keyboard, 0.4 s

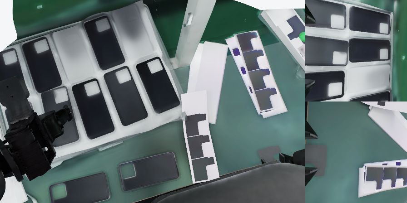R 345 824 15, -17 82 55, 96 0 29, 48. L -262 699 126, -17 87 46, 93 0 36, 88. Camera 865, 0 97 23, 100 0 0

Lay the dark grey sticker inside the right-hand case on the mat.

R> f8 x1 L> a2 r1 s1
